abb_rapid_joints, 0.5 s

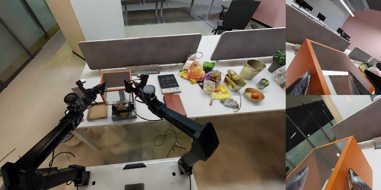R joints 35 89 68 23 1 35, 425 -17 350, 83 55 4, 47 -66 -59, 63. L joints -14 74 57 22 17 -36, 416 148 358, 85 -52 6, -45 -68 58, 64. Camera -89 -68 831, 64 -3 -77, -9 -100 -3
T_ROB_R: MoveAbsJ [34.8,88.8,68.5,23.2,0.5,35.3], vmax, fine, tool0;
T_ROB_R: g_MoveTo 63.5;
T_ROB_L: MoveAbsJ [-14.4,73.6,56.9,22.0,16.8,-35.6], vmax, fine, tool0;
T_ROB_L: g_MoveTo 63.8;

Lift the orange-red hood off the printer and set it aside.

T_ROB_R: MoveAbsJ [33.2,95.0,76.2,24.0,-8.2,35.0], vmax, fine, tool0;
T_ROB_R: g_MoveTo 62.6;
T_ROB_L: MoveAbsJ [-13.9,81.7,63.7,24.9,24.2,-35.8], vmax, fine, tool0;
T_ROB_L: g_MoveTo 62.9;
